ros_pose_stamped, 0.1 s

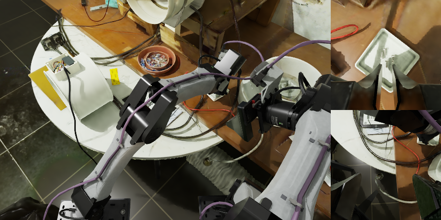R 195 -207 210, 66 56 -51, 65 -76 0, 87. L 431 -212 32, 68 -25 -69, -36 -93 -1, 16. Camera -118 5 697, 56 -2 -83, -3 -100 0
right_pose: {position: {x: 0.1947, y: -0.2067, z: 0.2097}, orientation: {x: -0.814, y: -0.299, z: -0.466, w: 0.173}}
right_gripper: {position: 0.0868}
left_pose: {position: {x: 0.4308, y: -0.2122, z: 0.0318}, orientation: {x: 0.903, y: -0.171, z: 0.387, w: 0.066}}
left_gripper: {position: 0.0159}

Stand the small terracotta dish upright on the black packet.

right_pose: {position: {x: 0.1947, y: -0.2067, z: 0.2097}, orientation: {x: -0.815, y: -0.299, z: -0.466, w: 0.173}}
right_gripper: {position: 0.0870}
left_pose: {position: {x: 0.4308, y: -0.2122, z: 0.0339}, orientation: {x: 0.903, y: -0.171, z: 0.387, w: 0.066}}
left_gripper: {position: 0.0157}
